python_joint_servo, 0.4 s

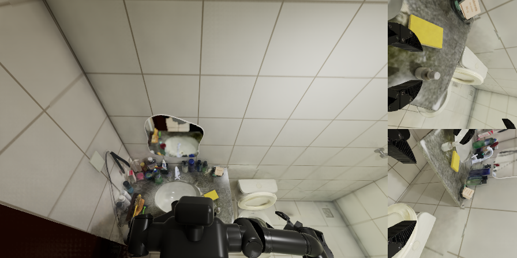R joints 41 -84 56 -67 -104 -82 55, 173 -529 123, 70 56 -44, 62 -78 0, 105. L joints -12 28 -66 -132 34 58 23, 227 -135 81, 37 -66 -66, -87 -48 -1, 59. Camera -99 9 1309, 68 0 -73, 1 -100 1
right.servo_j([0.716, -1.475, 0.974, -1.178, -1.809, -1.432, 0.956])
right.gripper.move(0.105)
left.servo_j([-0.216, 0.491, -1.146, -2.304, 0.597, 1.018, 0.400])
left.gripper.move(0.059)

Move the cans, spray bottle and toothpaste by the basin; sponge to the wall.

left.servo_j([-0.087, 0.535, -0.992, -2.393, 0.656, 1.014, 0.532])
